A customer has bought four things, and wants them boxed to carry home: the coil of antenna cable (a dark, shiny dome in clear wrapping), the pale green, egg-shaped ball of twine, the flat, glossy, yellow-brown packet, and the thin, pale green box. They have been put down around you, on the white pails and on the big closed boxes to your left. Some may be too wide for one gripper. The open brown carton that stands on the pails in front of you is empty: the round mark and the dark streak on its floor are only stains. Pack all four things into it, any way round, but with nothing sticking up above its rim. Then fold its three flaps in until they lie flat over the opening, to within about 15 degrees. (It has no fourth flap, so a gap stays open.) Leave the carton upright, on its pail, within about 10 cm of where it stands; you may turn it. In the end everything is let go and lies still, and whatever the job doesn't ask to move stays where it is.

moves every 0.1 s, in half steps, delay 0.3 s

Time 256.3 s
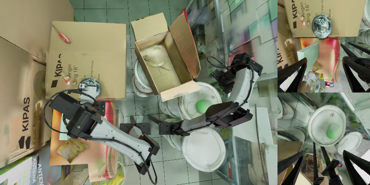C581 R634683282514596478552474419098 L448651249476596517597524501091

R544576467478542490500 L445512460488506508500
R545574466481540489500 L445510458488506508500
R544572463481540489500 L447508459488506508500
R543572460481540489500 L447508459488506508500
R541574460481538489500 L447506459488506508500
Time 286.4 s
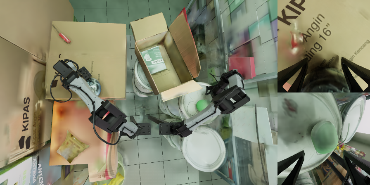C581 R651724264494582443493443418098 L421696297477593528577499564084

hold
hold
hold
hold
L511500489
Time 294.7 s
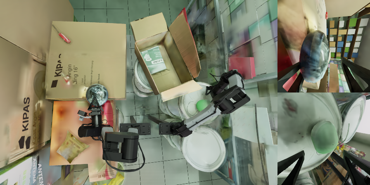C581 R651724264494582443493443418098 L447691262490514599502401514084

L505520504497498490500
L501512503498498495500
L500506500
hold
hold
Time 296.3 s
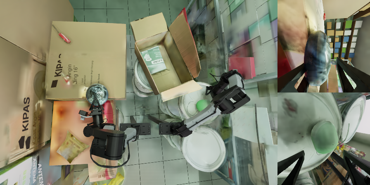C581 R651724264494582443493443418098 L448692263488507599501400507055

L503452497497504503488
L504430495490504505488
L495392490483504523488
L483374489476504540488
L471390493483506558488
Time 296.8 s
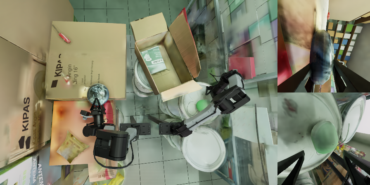C581 R651724264494582443493443418098 L451691263491513599478403510038

L465424496493506564494
L476462495499504542494
L486472497501502526494
L486468497504502518504
L488468498504502517500
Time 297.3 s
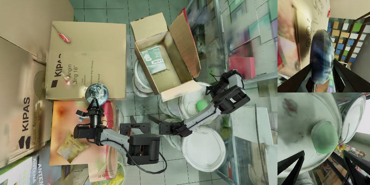C581 R651724264494582443493443418098 L450680262492524597488403523037

L488468498505502515500
L494474498505502510500
L500482500504502506500
L502488501
L502494501
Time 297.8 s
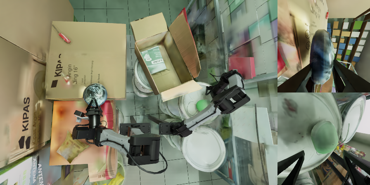C581 R651724264494582443493443418098 L449678261490524597494403523037

hold
hold
hold
hold
L496492528493506497500
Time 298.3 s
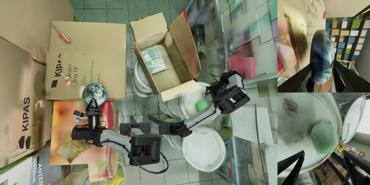C581 R651724264494582443493443418098 L449676261491522597497402522037

L492484557487512495500
L490482577481514495500
L495496581476510491500
L498506580472506489500
L498508580471504491500
L502508580472502494500
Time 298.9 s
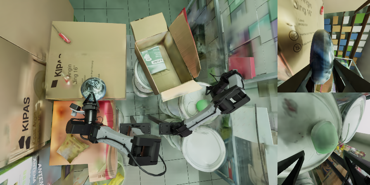C581 R651724264494582443493443418098 L449669272500527596501404527037

L508510580472500496500
L514512578470498495500
L519512575469496497500
L521514574471496498500
L524514573472494500500
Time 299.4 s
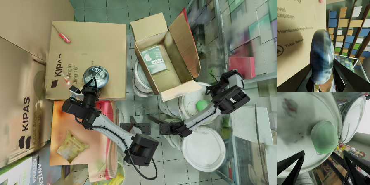C581 R651724264494582443493443418098 L453665289509539591502408539037

L527516570472492500500
L532518568472492500500
L532518568473492503500
L535518566475490503500
L537520565474490505500
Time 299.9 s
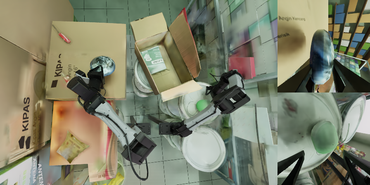C581 R651724264494582443493443418098 L461662303513550586504413550037

L539520562474488505500
L539520562476488506500
L540520560478486509500
L540520560479486509500
L545522557479486509500
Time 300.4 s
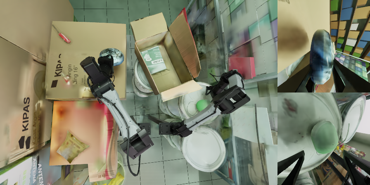C581 R651724264494582443493443418098 L474661317515561578508420560037

L545522555481484510500
L548524554483484511500
L549524551482484513500
L551526547482484513500
L551526545484482513500
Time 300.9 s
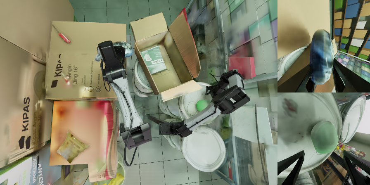C581 R651724264494582443493443418098 L489660329513567573510426566037

L552526543486482514500
L555528540488482515500
L557528536488482515500
L558530533489482517500
L559530531491482518500
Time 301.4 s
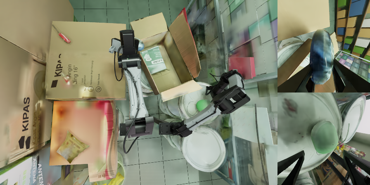C581 R651724264494582443493443418098 L505660337510572568512431571037

L557530530491482518500
L559534526493482519500
L559536524495482519500
L561538521495482519500
L560546516495482519500
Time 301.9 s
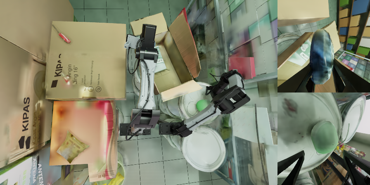C581 R651724264494582443493443418098 L522662343506575566514434574037

L558552511497480520500
L555556506496480522500
L546568502498480523500
L539576500498482523500
L531584497497482525500
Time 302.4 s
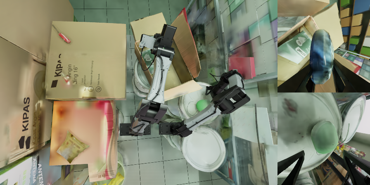C581 R651724264494582443493443418098 L538667345501577564516437576037

L518604496493480525500
L510624497491480524500
L501632498491482524500
L489604494491484524500
L482592496492484522500
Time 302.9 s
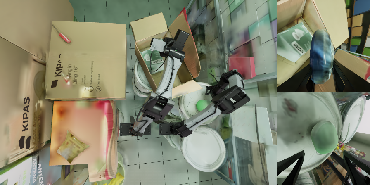C581 R651724264494582443493443418098 L551678346495577564516437576037

L478582500497486520500
L479584505497486518500
L477588498495486519500
L476586495492486521500
L475576493492488521500
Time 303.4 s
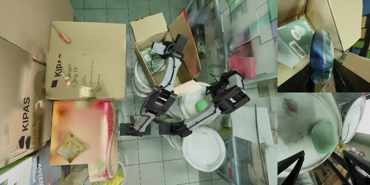C581 R651724264494582443493443418098 L552689348491577563515439577037

L475566493495488519500
L476558495497488518500
L474558495497488518500
L473564492495488519500
L471566491493488519500
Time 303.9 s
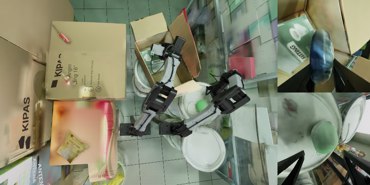C581 R651724264494582443493443418098 L552695349490578562514440578037

L472562489493490519500
L474552490496490518500
L476544489496490518500
L475544486496490518500
L475544486496490518500
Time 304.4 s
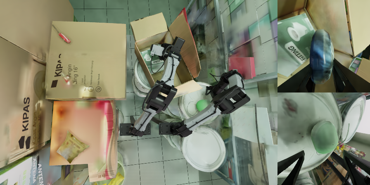C581 R651724264494582443493443418098 L552699350489578561514440579037

L473546486495490519500
L474540488496490518500
L481526493497494514500
L485514494498494510500
L487514495499496508500
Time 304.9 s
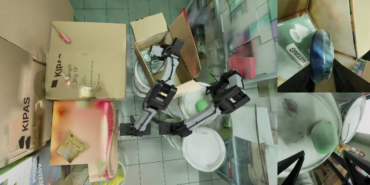C581 R651724264494582443493443418098 L551702349485579560514441580037

L491514495498498506500
L494512493
L495510496
L498510495
L500510496
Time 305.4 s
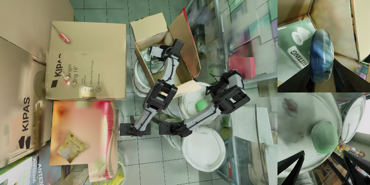C581 R651724264494582443493443418098 L549702349481577561514441579036

L500508496
L500508496
L499508497
L501508498
L501508496
L501506496
L501506498
L501506498
L501506498
L501506498
L501506498
L501504498
L503504499
L503504499
L501504498
hold
L503504499
L501504498
L502502490498500499540
L501500479498500499540
L507504481503500497531
L515482499514500492511
L523478513519500490505
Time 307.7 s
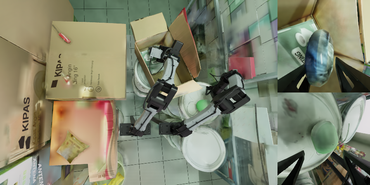C581 R651724264494582443493443418098 L547710344478581555517448584075

L525478518521498491500
L523484524519498490500
L518496526516498491500
L522486504514498492500
L527482478509498493500
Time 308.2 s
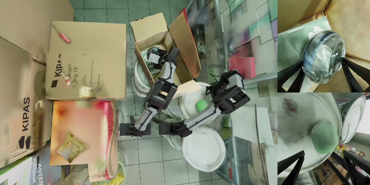C581 R651724264494582443493443418098 L547717342478580555517447583086

L530438471507500492500
L530394471506500489500
L508358473504500482500
L487320495514498473500
L492324521526496471500
